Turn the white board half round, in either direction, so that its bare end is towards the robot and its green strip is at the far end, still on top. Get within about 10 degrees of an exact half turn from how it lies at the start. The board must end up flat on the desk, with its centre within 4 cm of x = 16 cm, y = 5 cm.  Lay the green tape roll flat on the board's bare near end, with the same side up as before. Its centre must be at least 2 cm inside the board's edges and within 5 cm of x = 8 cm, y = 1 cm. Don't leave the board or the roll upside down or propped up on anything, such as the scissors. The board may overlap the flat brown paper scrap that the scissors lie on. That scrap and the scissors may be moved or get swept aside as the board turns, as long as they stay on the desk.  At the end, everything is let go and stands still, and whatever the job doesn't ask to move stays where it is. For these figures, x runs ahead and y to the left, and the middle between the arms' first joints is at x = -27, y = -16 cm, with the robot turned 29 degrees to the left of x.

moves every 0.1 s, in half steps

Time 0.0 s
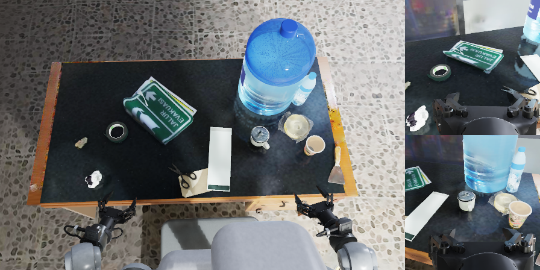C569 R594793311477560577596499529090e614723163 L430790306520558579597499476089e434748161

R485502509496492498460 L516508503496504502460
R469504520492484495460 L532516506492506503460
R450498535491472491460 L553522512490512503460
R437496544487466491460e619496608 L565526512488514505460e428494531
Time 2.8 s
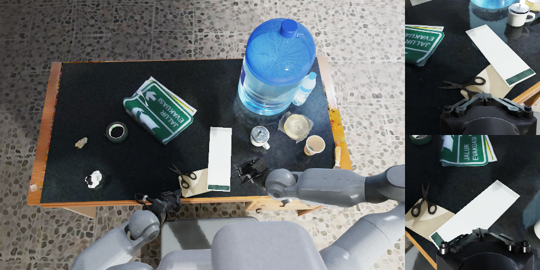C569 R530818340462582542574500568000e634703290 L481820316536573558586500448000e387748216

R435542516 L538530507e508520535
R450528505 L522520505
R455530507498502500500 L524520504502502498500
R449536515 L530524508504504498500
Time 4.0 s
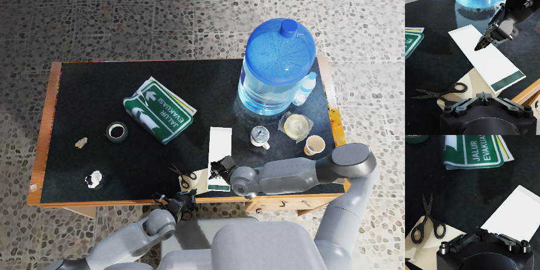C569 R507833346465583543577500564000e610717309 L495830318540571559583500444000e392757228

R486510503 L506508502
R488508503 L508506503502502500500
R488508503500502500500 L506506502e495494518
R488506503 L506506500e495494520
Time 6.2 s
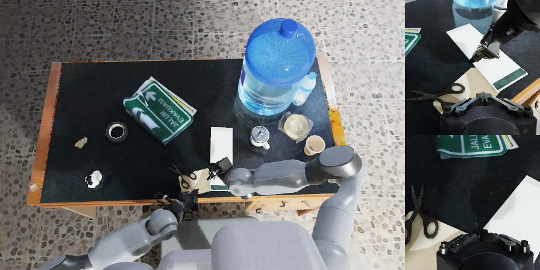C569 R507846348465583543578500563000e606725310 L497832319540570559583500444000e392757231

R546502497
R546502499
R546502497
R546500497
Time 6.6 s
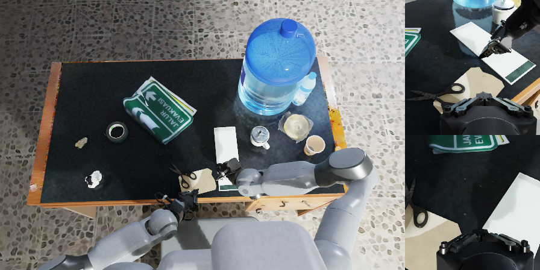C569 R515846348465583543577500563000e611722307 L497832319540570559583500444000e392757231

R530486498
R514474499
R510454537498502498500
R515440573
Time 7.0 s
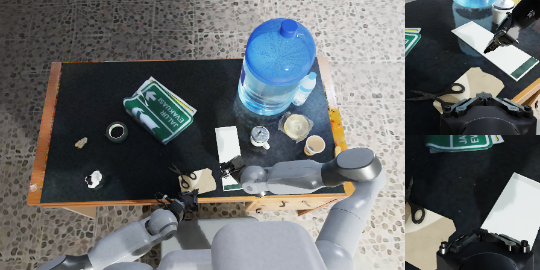C569 R519841350466585541578501563000e614718306 L497832319540570559583500444000e392757231

R515450597500502498500
R520476592498504496500
R519490581496504494500
R507492551
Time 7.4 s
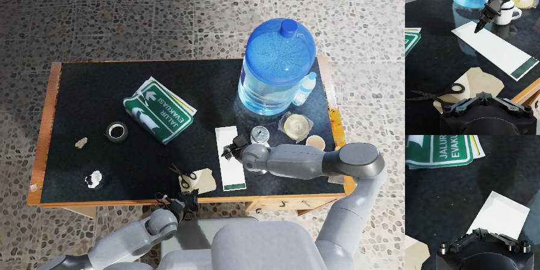C569 R522836366469586540579500561000e613713308 L497832319540570559583500444000e392757231

R506490553498500498500
R512496559494500498500
R517490579498502496500
R508490555
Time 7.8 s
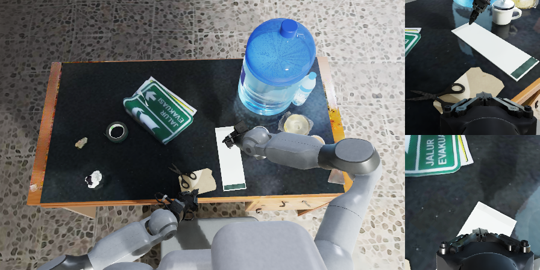C569 R525836377471588538579500561000e609712310 L497832319540570559583500444000e392757231

R505494540498502498500
R506496534
R505494540498502498500
R506496532
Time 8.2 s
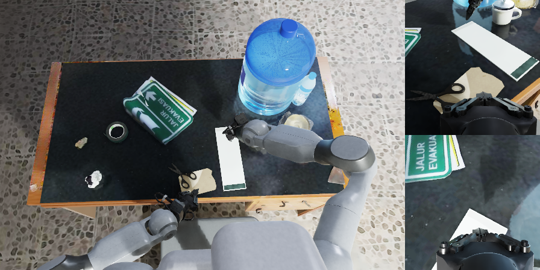C569 R526835383473589536580500560000e607712312 L497832319540570559583500444000e392757231

R502494526
R503496518498500498500e479482511
R503496516e477480512
R503496518
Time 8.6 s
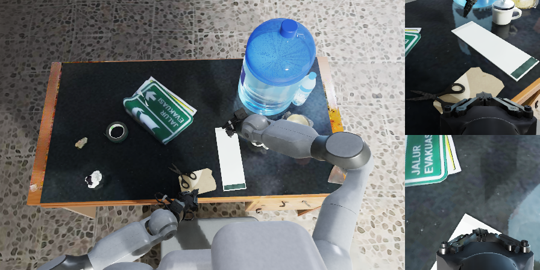C569 R526835388473590535580500560000e603709314 L497832319540570559583500444000e392757231

R505498516
R505500514
R505500510e483486507
R504500504e485486507
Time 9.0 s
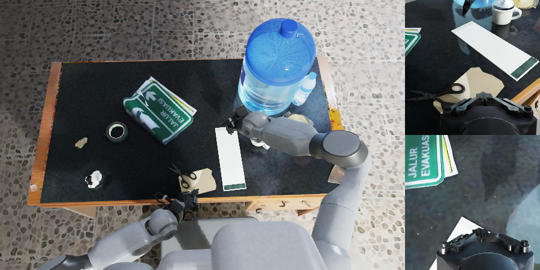C569 R527835390473590535580500560000e601708315 L497832319540570559583500444000e393758231

hold
hold
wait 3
L525510514
L550520527
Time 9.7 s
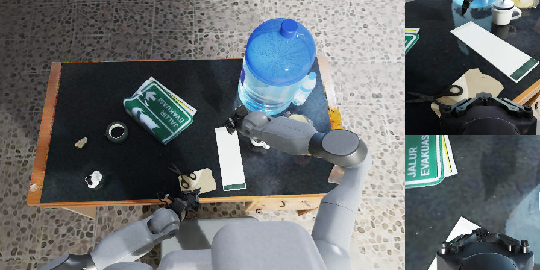C569 R527834390474590535580500560000e600707315 L500833320540570559583500444000e395760233

L545516523
Re488490505 L540518525498500500500
Re486488505 L550522529e539532551
L541516523498500502500e527518550
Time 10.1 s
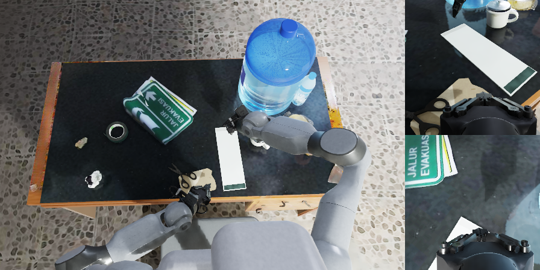C569 R527834390474590535580500560000e599706316 L510837325540571558583499444000e404768239

L541518523
L552522530
L543516523
L513522511e506498532
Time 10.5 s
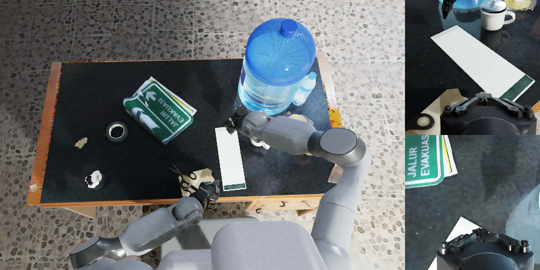C569 R527834390474590535580500560000e599705316 L518840330540571558583499444000e411773246

Re488490505 L500528502e494488530
R495510510e477498508 L496528500
R491520519 L496526498
R484532531 L490516499
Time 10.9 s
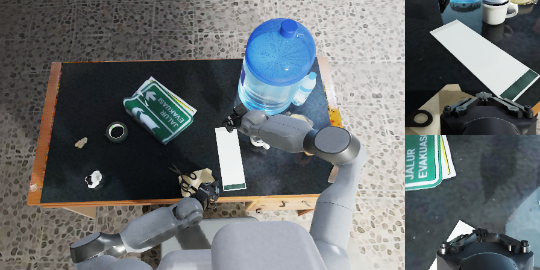C569 R526836393473590535580500560000e595706317 L518845330540571558583500444000e410771249

R482544533 L482510497e481482513
R486540525 L474506498e473476514
R489536511 L466504498
R496528502 L458504495
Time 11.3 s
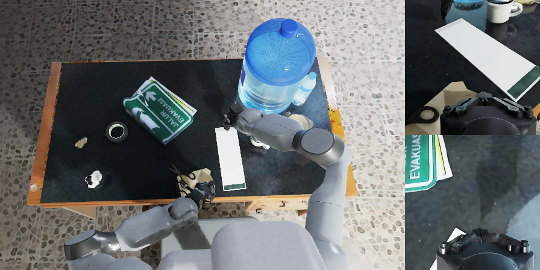C569 R523844397474590535580500560000e589712319 L513845330540571558583500444000e405767250

R498522496 L450504493
R501514488 L446504494
R503510482 L446506492
R504506472498502498500 L446506492
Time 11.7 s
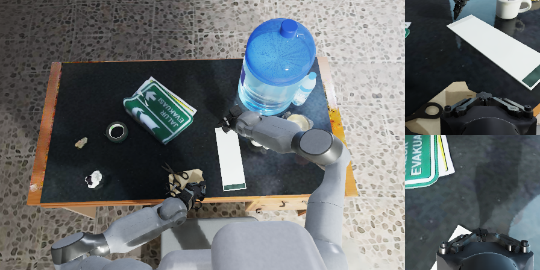C569 R523846395474590535580500560000e589713318 L503845330540571558583500444000e399762248

R508504468498506498500 L446506492
R505500456500508500500 L446506492
R506500446500508500500 L446506492
R506502440498508502500 L444506492
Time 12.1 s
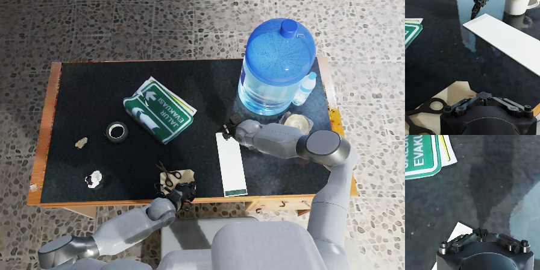C569 R524846387476590537583499555000e593712317 L492845330540571558583500444000e393756245

R506500442500508502500 L444506492
R506486464500508500500 L466490492
R501474484498506500500 L488476493
R477470490502508502500 L528462496
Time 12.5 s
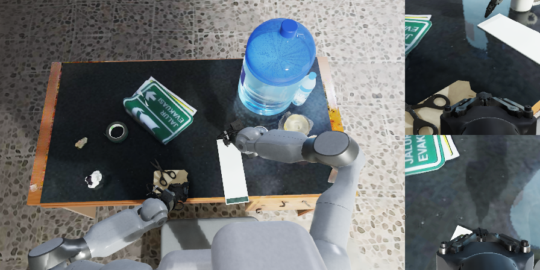C569 R525844380478590537586499551000e597710316 L486844329539572558583500444000e389751243

R457474479502510502500e496506500 L554456498
R448484466500508502500 L562456500
R451498453500506502500 L564474496
R458510437500506500500 L569488493
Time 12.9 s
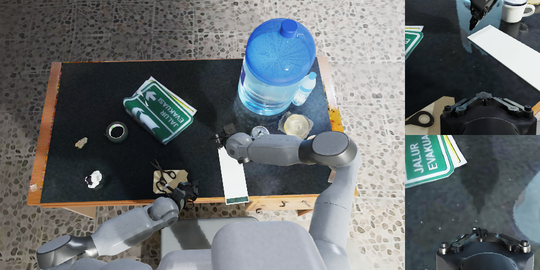C569 R517841375481589541590499544000e596712317 L498837329539572558583500444000e394757246

R465514431498506500500 L567496487
R475516454 L567500487
R486518477498504502500 L571502485
R495518488 L563504486
